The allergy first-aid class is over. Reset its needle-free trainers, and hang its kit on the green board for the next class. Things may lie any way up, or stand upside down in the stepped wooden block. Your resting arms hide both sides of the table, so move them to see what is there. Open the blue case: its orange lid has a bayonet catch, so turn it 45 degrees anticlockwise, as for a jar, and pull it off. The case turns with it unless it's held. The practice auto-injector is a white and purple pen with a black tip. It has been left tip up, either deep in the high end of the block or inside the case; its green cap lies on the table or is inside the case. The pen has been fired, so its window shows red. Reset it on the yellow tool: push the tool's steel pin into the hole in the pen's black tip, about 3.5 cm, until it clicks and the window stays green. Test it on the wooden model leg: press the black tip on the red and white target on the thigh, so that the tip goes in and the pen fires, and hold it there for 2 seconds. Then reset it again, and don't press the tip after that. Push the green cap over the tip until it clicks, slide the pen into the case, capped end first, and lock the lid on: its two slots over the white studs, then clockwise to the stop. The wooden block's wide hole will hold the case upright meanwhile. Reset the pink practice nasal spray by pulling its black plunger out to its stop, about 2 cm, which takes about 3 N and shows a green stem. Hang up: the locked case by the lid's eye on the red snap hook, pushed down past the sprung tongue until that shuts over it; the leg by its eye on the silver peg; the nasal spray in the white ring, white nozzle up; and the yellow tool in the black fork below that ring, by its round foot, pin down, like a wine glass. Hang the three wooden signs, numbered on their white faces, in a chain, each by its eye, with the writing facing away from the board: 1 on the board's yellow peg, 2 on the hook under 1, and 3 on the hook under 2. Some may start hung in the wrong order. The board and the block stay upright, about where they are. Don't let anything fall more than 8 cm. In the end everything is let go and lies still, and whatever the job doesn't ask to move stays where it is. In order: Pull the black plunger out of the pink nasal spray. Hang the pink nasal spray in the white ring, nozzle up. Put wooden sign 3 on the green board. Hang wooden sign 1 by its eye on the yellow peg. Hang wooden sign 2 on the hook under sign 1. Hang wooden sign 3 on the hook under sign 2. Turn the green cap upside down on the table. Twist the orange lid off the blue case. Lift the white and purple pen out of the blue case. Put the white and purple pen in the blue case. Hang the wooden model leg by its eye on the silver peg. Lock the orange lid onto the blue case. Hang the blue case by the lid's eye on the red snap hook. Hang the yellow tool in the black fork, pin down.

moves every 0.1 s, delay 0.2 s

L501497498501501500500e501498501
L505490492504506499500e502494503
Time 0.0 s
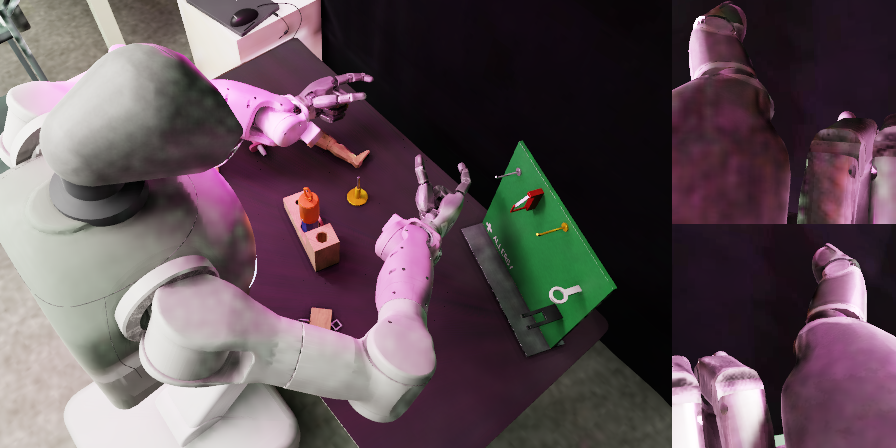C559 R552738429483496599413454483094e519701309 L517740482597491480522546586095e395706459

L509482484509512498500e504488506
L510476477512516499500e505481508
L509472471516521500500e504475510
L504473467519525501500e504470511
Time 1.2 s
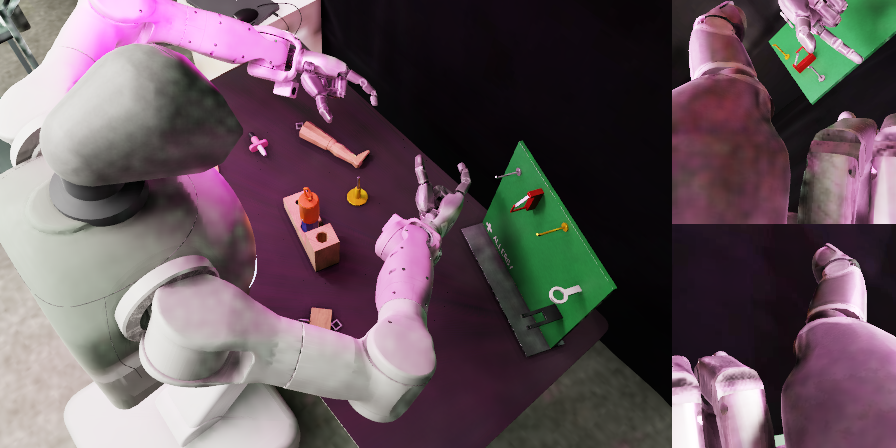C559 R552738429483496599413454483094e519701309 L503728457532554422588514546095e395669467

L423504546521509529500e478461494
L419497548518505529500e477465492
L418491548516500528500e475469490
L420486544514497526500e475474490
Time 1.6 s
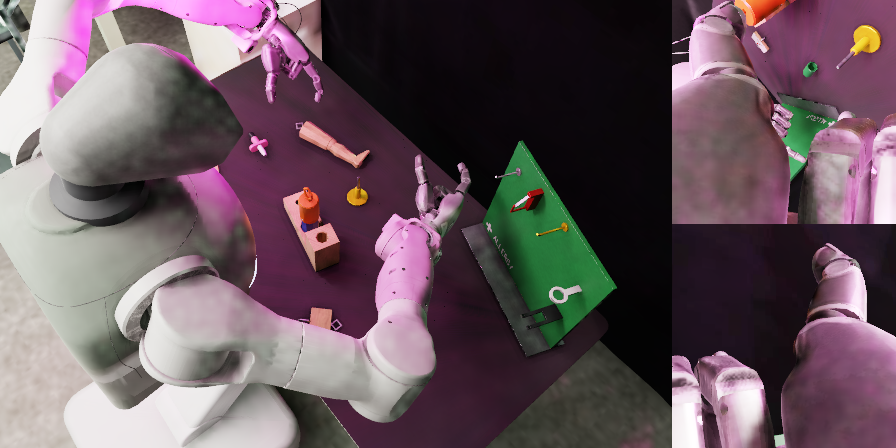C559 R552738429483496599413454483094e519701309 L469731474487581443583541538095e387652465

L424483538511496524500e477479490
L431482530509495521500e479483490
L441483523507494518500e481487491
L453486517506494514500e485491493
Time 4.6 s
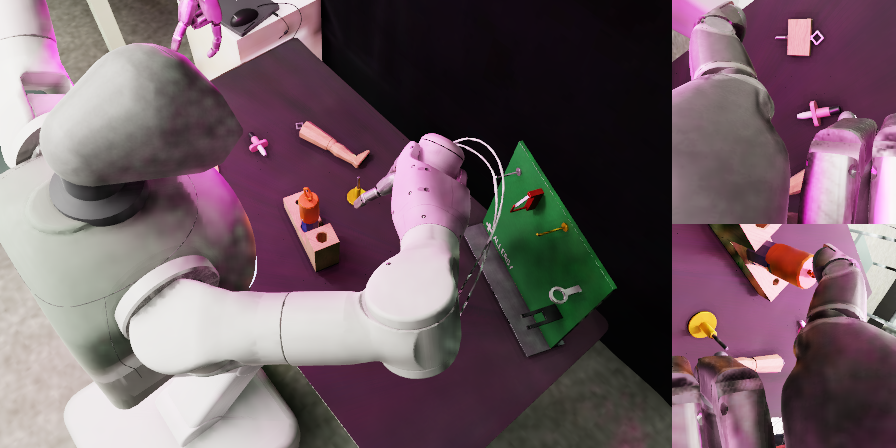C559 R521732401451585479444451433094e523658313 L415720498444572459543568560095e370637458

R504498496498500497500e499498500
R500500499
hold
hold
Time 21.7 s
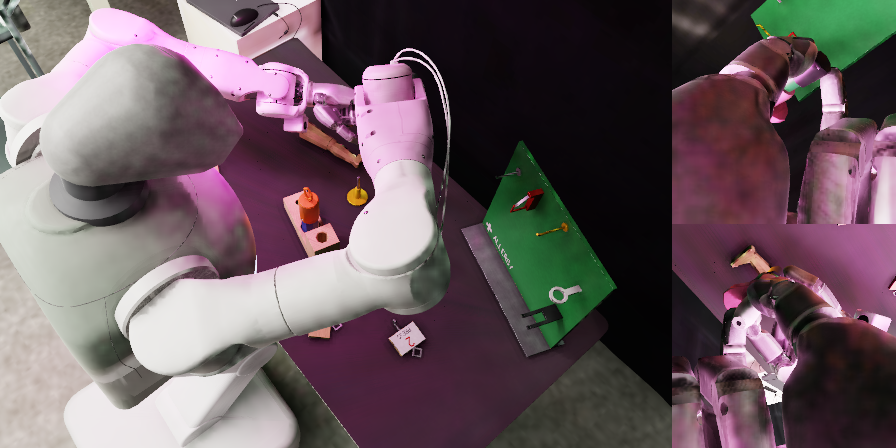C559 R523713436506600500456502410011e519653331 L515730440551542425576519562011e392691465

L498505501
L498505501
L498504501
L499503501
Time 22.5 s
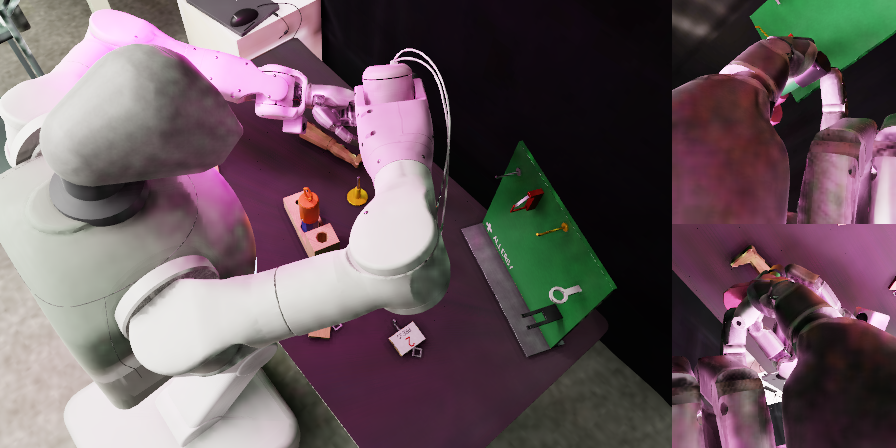C559 R523713436506600500456502410011e519653331 L515732441551542425576519562011e391691465

L499502500
L499502500
L499502501
L499502501
L499502500500500501528
L499502500500500501528
L500502500500500501518
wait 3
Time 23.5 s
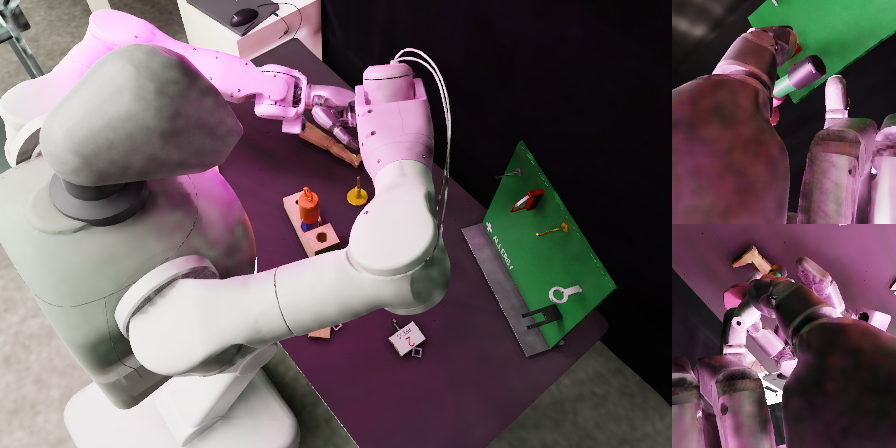C559 R523713436506600500456502410011e519653331 L514732441551543425576520563034e391691465

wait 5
L494495510e493497502
L483486526e481490504
L481484528e480489504
L491492514e490495502
L499498503
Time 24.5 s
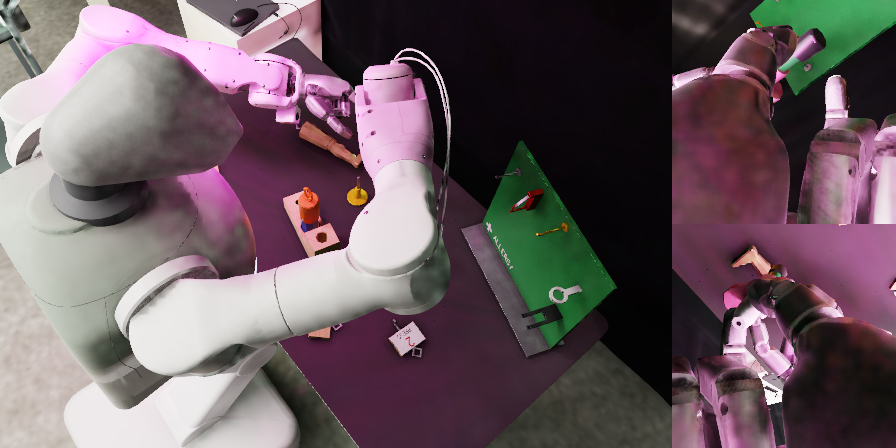C559 R523713436506600500456502410011e519653331 L510729447550543425576520562034e387689466

hold
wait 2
R513495494499501498491e500497495
R548482477498504492491e500489482
R587464452497508485491e499481465
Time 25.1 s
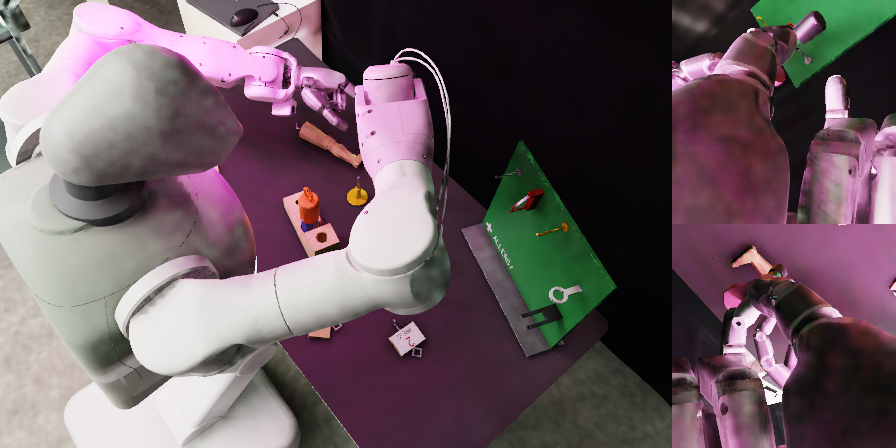C559 R524712435506600499456502410011e519652329 L509728449551543425576520562034e385688467

R609450424494512482491e496478452
R610443399492516484491e492480445
R596446385493518488491e489486444
R573456385494518493491e488493449
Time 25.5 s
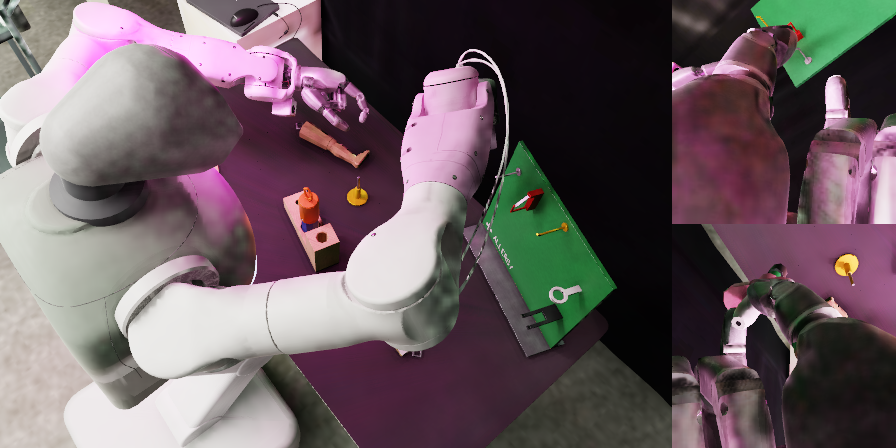C559 R563695409527596489445506417011e518645314 L509727449551543425576520562034e385688467

R548471403495516497491e490499461
R525485441497510499491e493501477
R508495479499503500491e497500492
R501499496
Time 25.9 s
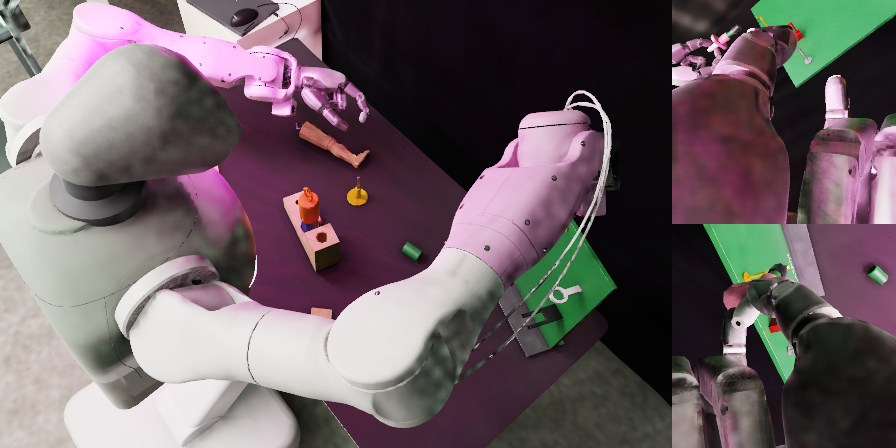C559 R591679365532591473427505432011e514642295 L509727449551543425576520562034e385688467

hold
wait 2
R511529490497502499491e504510498
R526583470492506498491e511528495
R522592465491506498491e511531494
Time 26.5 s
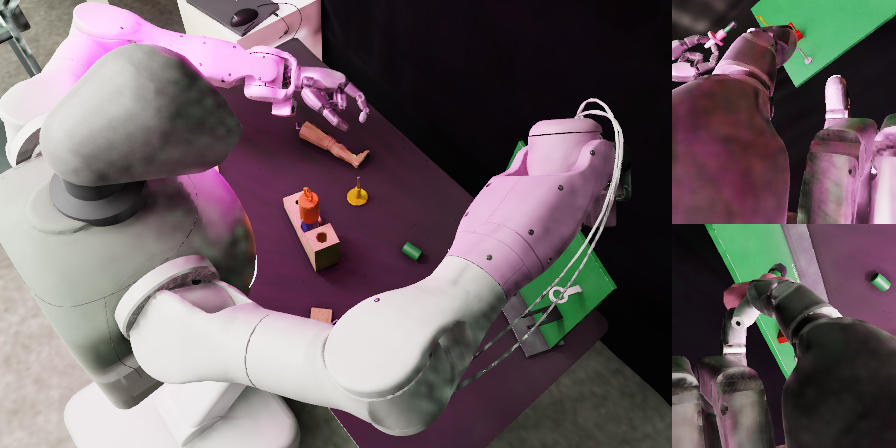C559 R593681362531591472426505433011e514643293 L509727449551543425576520562034e385688467

R507544482495503500491e504515497
R501507497
hold
hold
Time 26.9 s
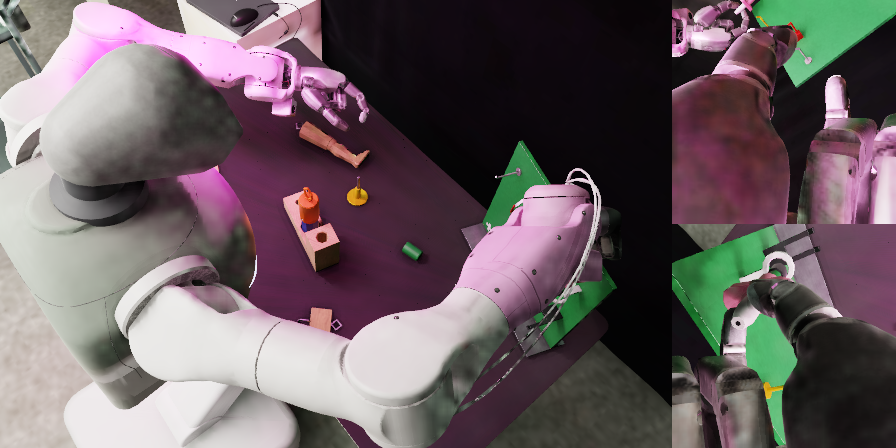C559 R600707352531587462422500438011e517652292 L509727449551543425576520562034e385688467

hold
R501506499500499499491
R501512499500497499491
R501510499
R500509500
R500511500500499500491
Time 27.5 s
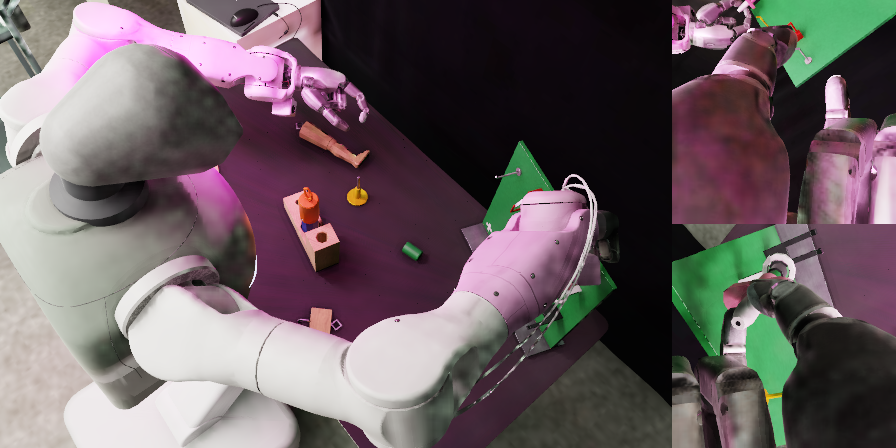C559 R600710352533587462423501436011e517653291 L509727449551543425576520562034e385688467

R500508500
R501508500
R501510500
R500508500
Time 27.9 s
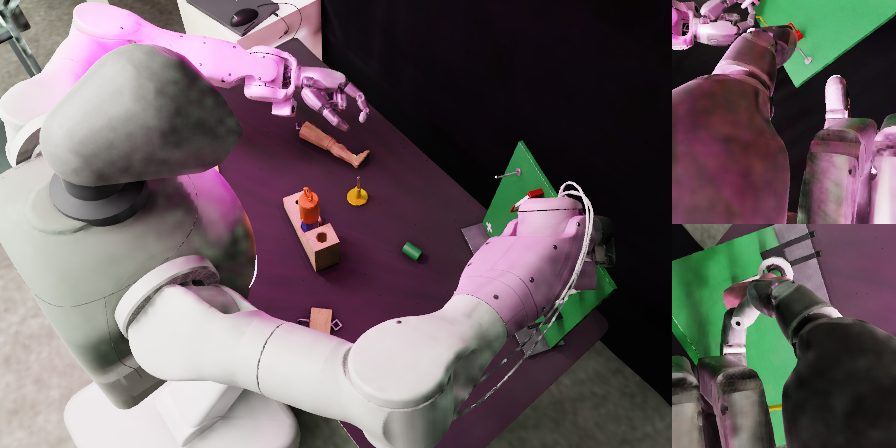C559 R600714352533587462424501435011e517654291 L509727449551543425576520562034e385688467

R500507500
R500508500
R500507500
R500506500
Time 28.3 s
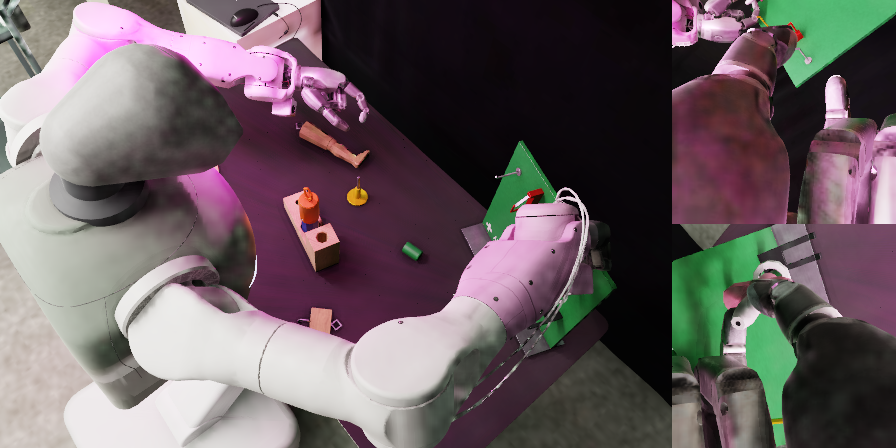C559 R600717352533587462424501435011e518655291 L509727449551543425576520562034e385688467

R500506500
R500505500
R500505500
R500505500
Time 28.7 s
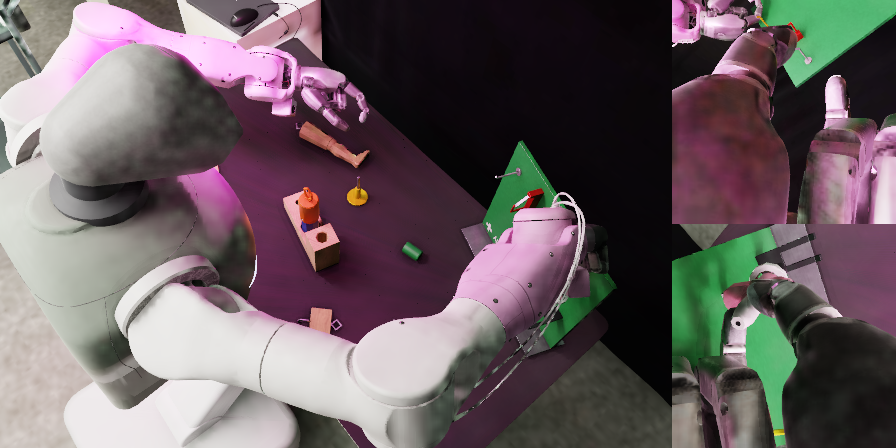C559 R600719352533587463424501435011e518656292 L509727449551543425576520562034e385688467

R500505500
R500504500
R500503500
R500503500
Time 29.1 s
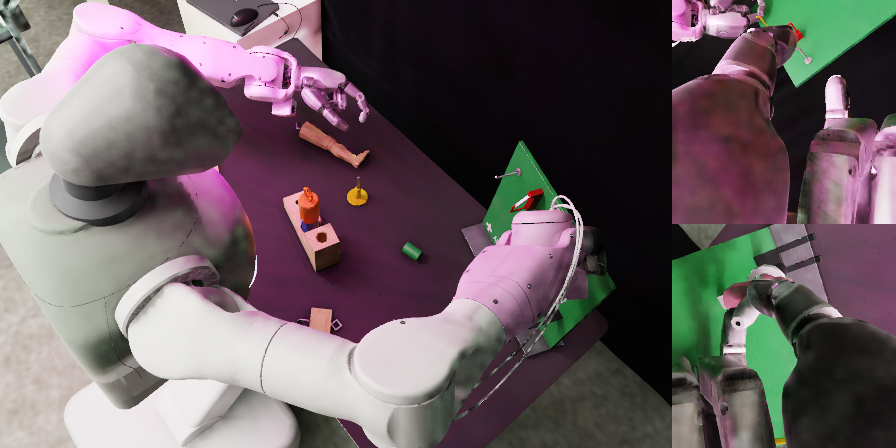C559 R600722352533587463424501435011e518656292 L509727449551543425576520562034e385688467

R500503500
R500504500
R500504499
R500503499
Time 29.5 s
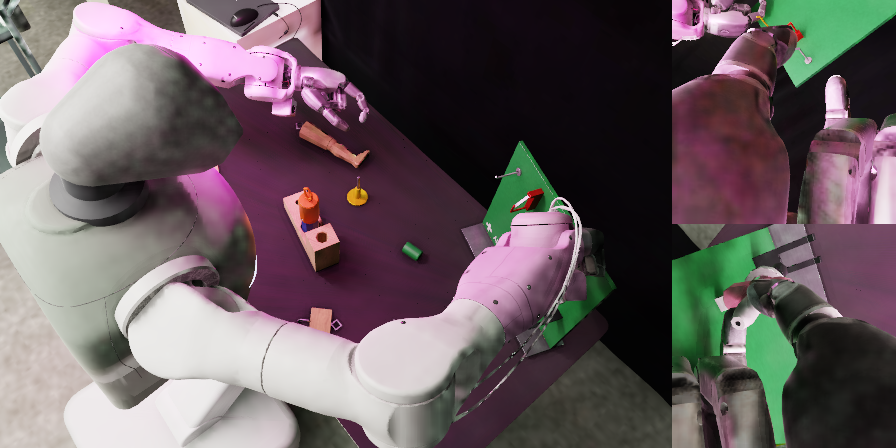C559 R600723352533587463424501435011e518657292 L509727449551543425576520562034e385688467

R500504500
R500504500
R500504500
R500502500
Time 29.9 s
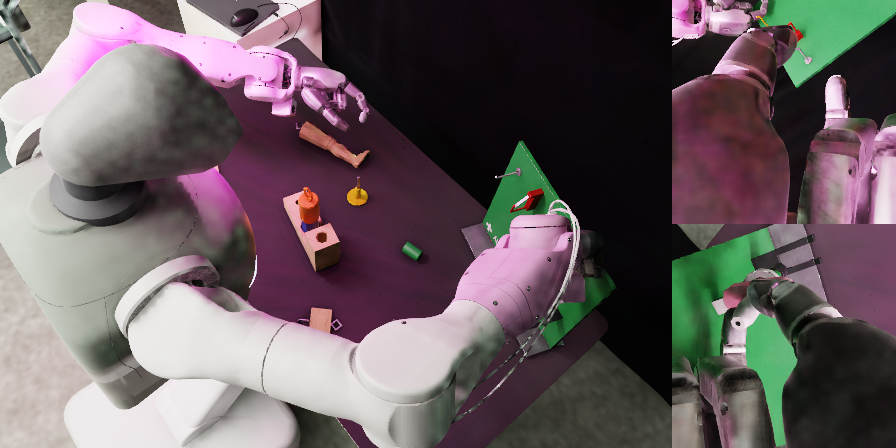C559 R600724352533587463424501435011e519657292 L509727449551543425576520562034e385688467

hold
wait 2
R500500500501500500526
R500500500501500500526
R500500500500500500517
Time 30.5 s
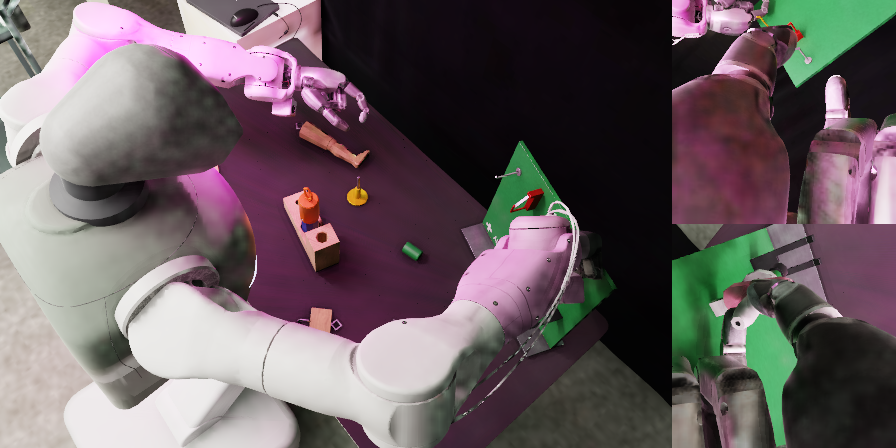C559 R600725352533587463424501435013e519657292 L509727449551543425576520562034e385688467

hold
hold
hold
hold
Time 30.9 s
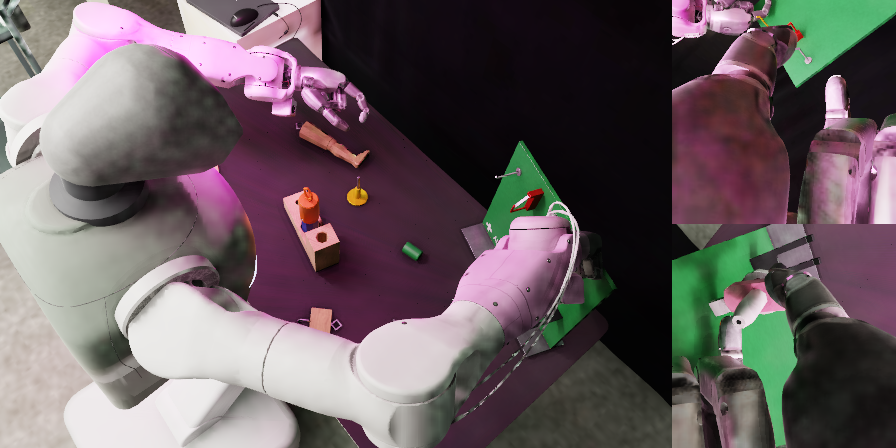C559 R600725352533587463424501435032e519657292 L509727449551543425576520562034e385688467

R497492503500500500522
R494484507500500500522
R492478510500500500540
R490475511500500500532
R494486506500500500514
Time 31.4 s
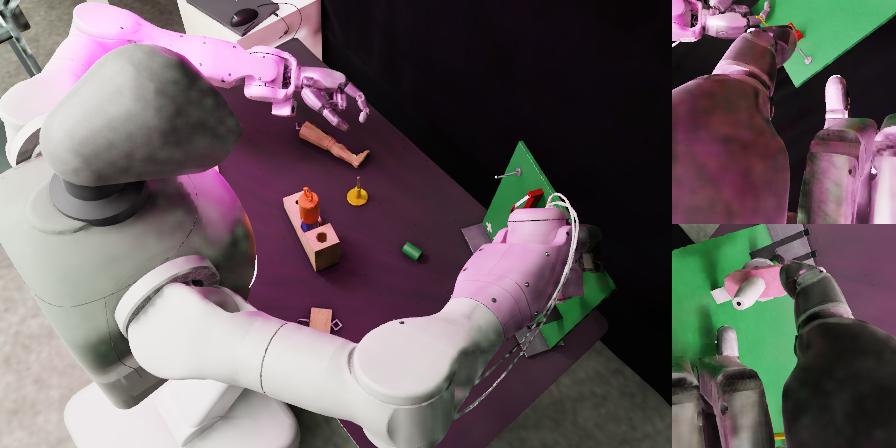C559 R598720354533587463424501435061e518656292 L509727449551543425576520562034e385688467

R499497502
hold
hold
R495503495502499502500e498503492
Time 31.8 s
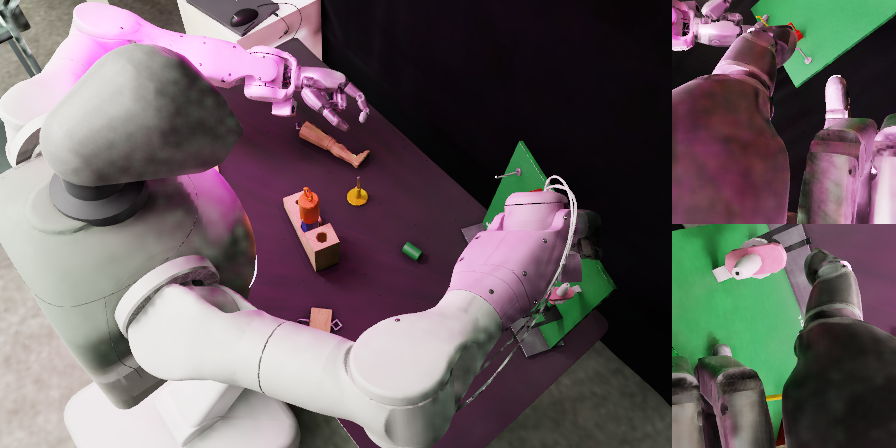C559 R597715356533587463424501435083e517655289 L509727449551543425576520562034e385688467

R483509486507498506500e492511473
R472513479511497509500e485521457
R465512479514496510500e480528453
R465509485515496509500e478528459
R476505493510497505500e484520475
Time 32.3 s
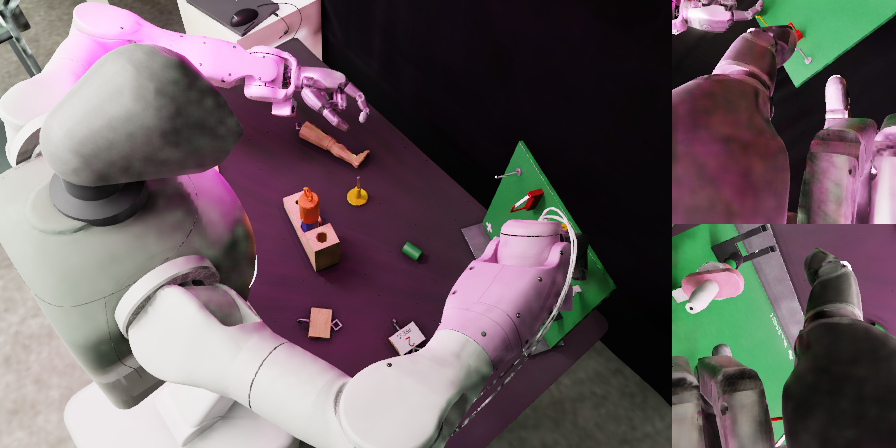C559 R585720349523595478427502432083e513661278 L509727449551543425576520562034e385688467

R492502498504499502500e494508491
hold
hold
hold
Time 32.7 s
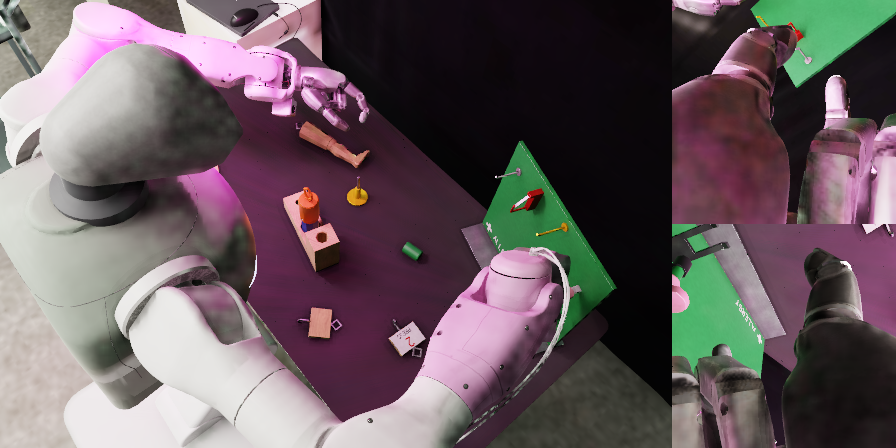C559 R579721347519597487429505430083e508667270 L509727449551543425576520562034e385688467

hold
R495509504498498499500e501500501
R481533513494491497500e504500505
R460563523491483496500e508500510
R433583528491476498500e511502514
R403591526494472502500e512505517
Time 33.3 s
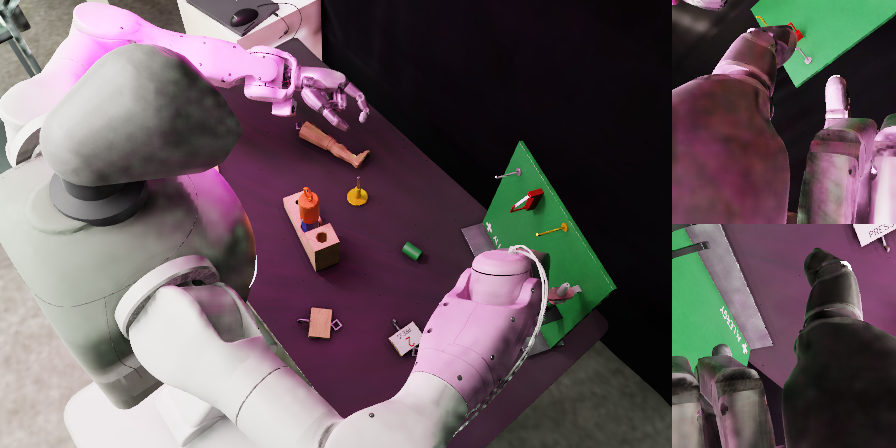C559 R573732351524596484436503423083e509667271 L509727449551543425576520562034e385688467

R379585518499471508500e513508518
R365567508503474514500e512510517
R369543499506480516500e510511515
R393522493506486515500e507510512
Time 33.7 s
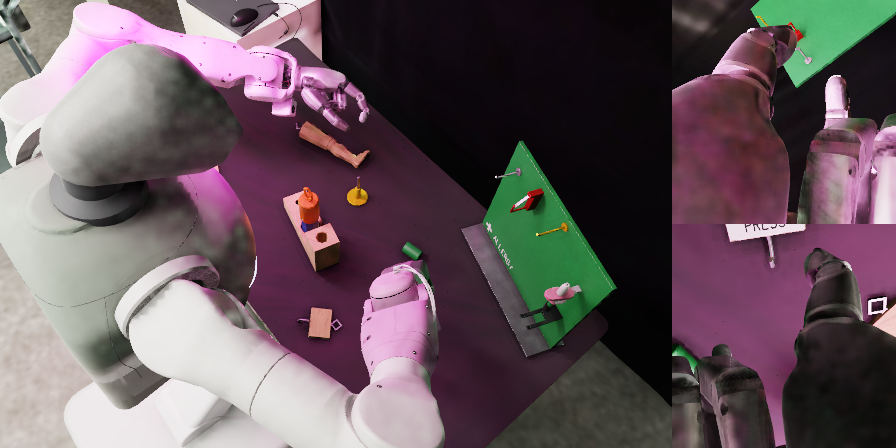C559 R527768361523597490474496404083e514669278 L509727449551543425576520562034e385688467

R436508494504493511500e504506507
R478502497501498504500e501503503
R497501499
hold
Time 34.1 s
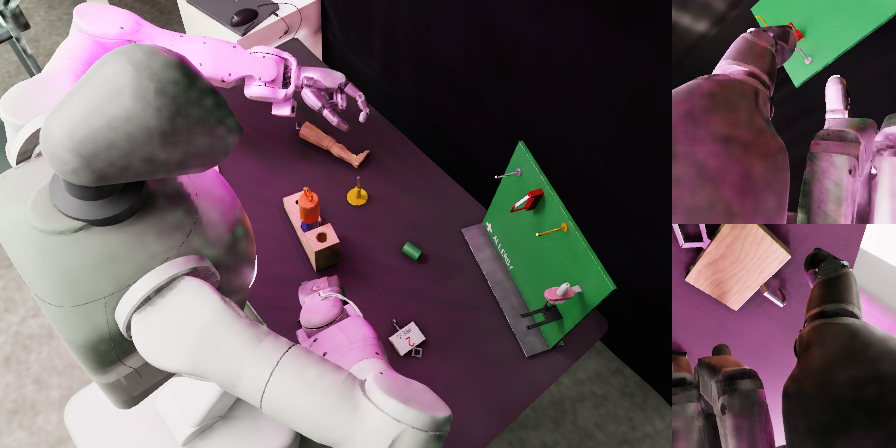C559 R489777359506600499492500400083e517673282 L509727449551543425576520562034e385688467

hold
hold
R501501501500500500494
R501503500500500500494
R501503500
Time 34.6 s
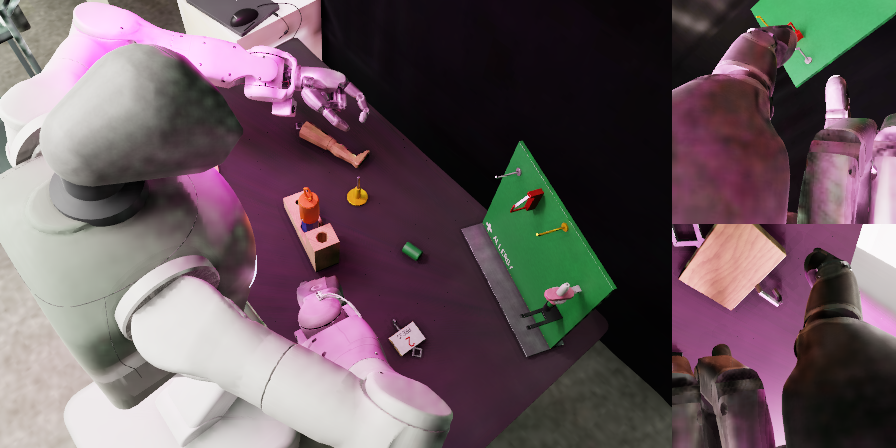C559 R489778359506600499492500400083e517673283 L509727449551543425576520562034e385688467

R501503500
R500503500e505496511
R500503500e505495512
R501503501
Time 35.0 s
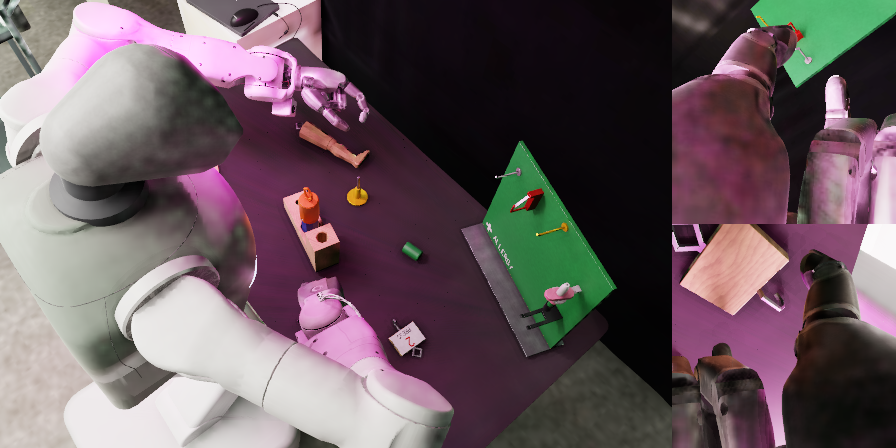C559 R489779359506600499492500400079e517673284 L509727449551543425576520562034e385688467

R501503501
R501503500
R501504500
R501504500e504497511
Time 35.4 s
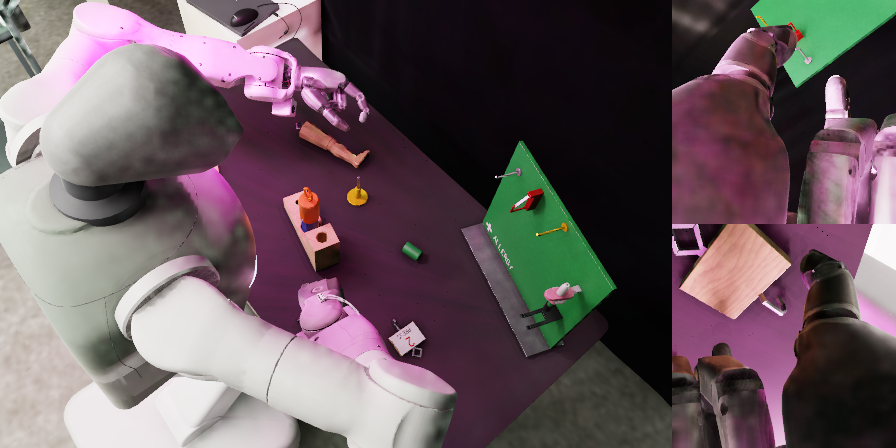C559 R489780359506600499492500400079e519672288 L509727449551543425576520562034e385688467

R501502500e504495512
R501502501
R501503501
R500504500
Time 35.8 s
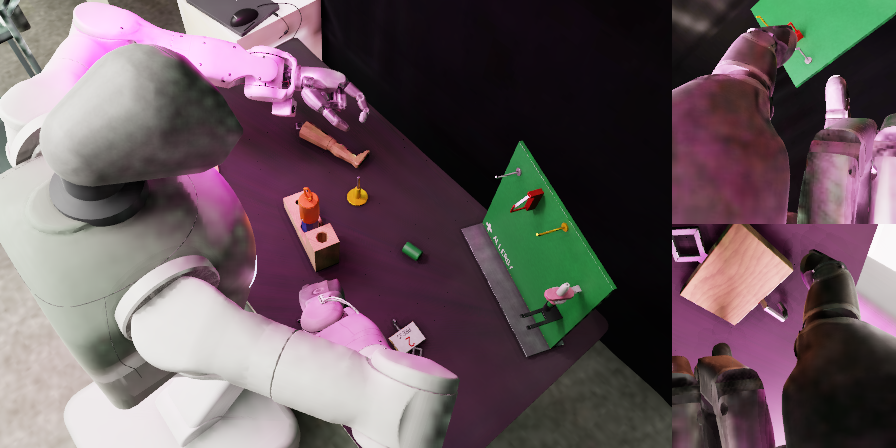C559 R490781359506600499492500400079e520671290 L509727449551543425576520562034e385688467

R500504500
R501503500
R501502500
R501503501e503498509
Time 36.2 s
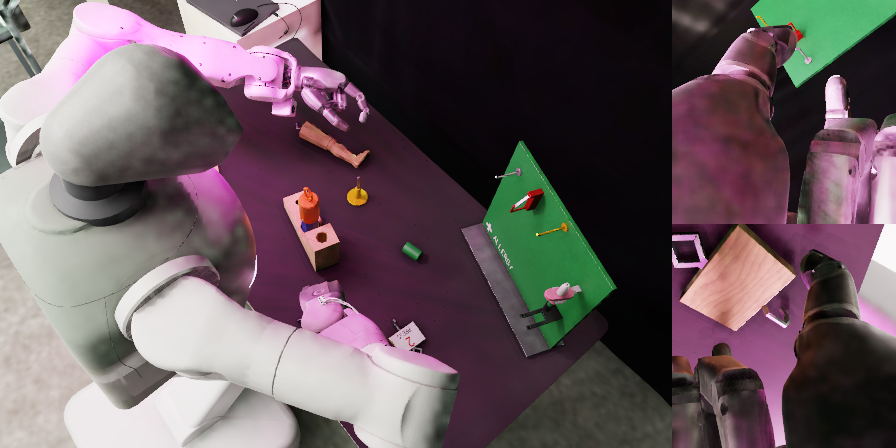C559 R490783359506600499492499400079e521672292 L509727449551543425576520562034e385688467

R501503501e503498511
R501503500
R501504500
R500503500
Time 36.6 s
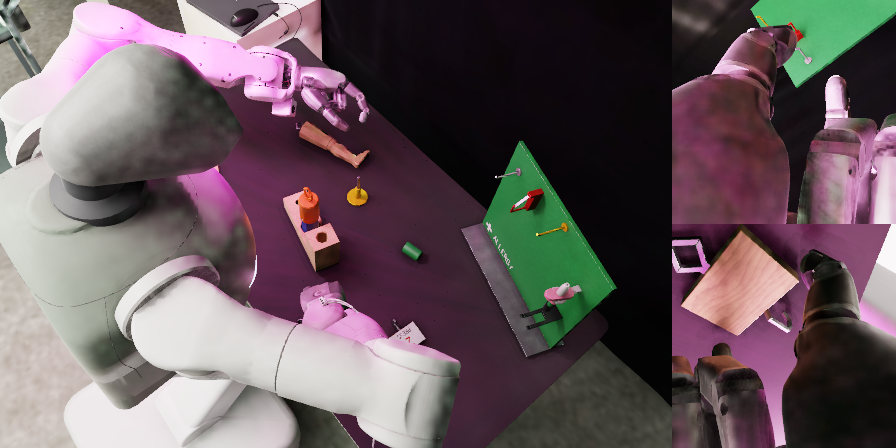C559 R490784359506600499492500400079e521672294 L509727449551543425576520562034e385688467

R500502500
hold
R500501501
R500502501
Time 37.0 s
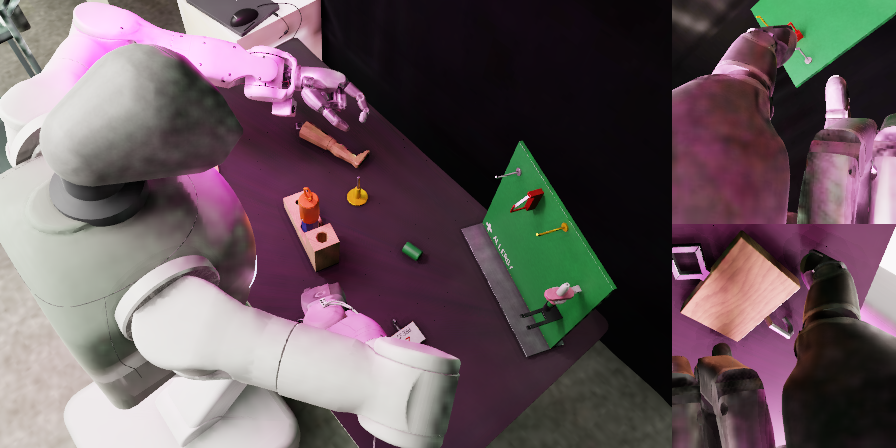C559 R490785358506600499492499400079e522672295 L509727449551543425576520562034e385688467

hold
hold
R500501500
R500501500
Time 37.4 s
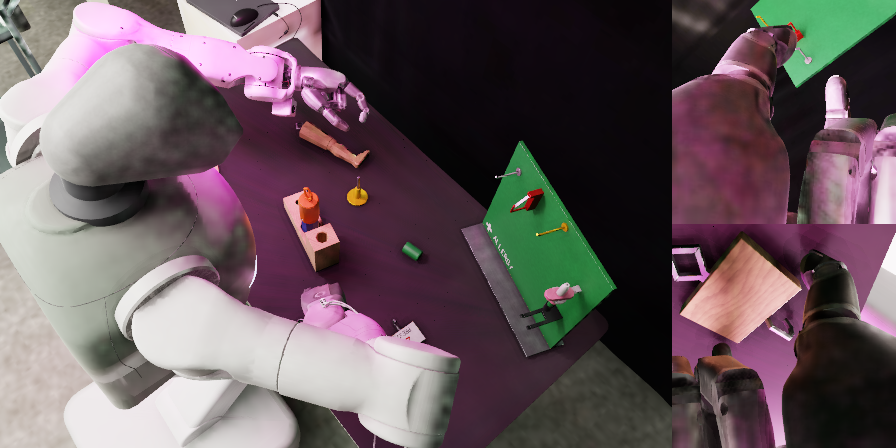C559 R490786359506600499492499400079e522673295 L509727449551543425576520562034e385688467

R500501501
R501502501
hold
R500501499
R499501500
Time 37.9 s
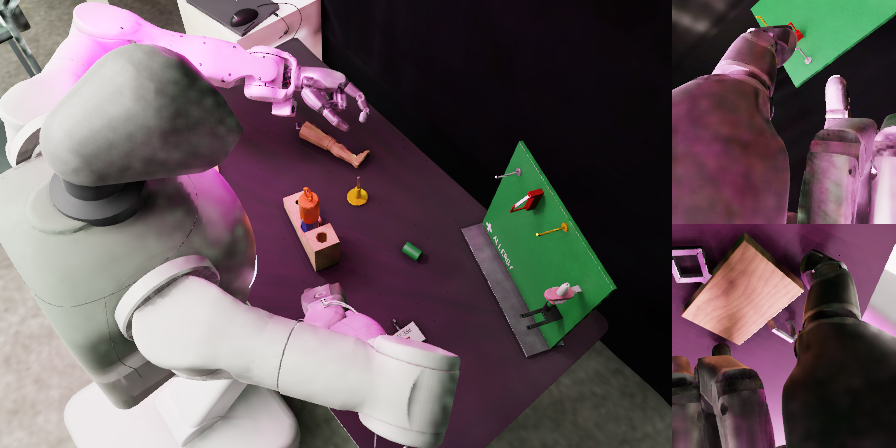C559 R490786359506600499492500400079e522673296 L509727449551543425576520562034e385688467

R500502500e502499506
hold
R500501500
R500500500
hold
